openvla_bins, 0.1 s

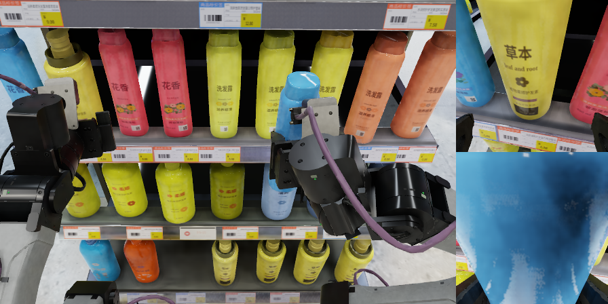R 106 -26 589, -18 -55 81, 98 -12 13, 58. L -273 -54 650, -19 -45 87, 98 -13 14, 88. Camera 810, 1 -69 -72

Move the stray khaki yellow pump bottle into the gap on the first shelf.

128 128 128 128 128 128 49 128 128 128 128 128 128 255
